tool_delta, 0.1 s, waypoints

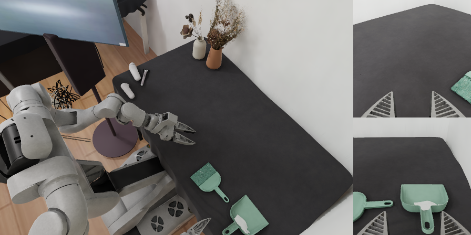R 136 970 120, 70 54 47, 55 0 -83, 68. L 72 1021 528, 82 57 -3, -5 2 -100, 48. Camera 1113, 0 85 53, 100 0 0

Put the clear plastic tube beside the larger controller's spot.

R501500499500501500502 L447404446535500473502
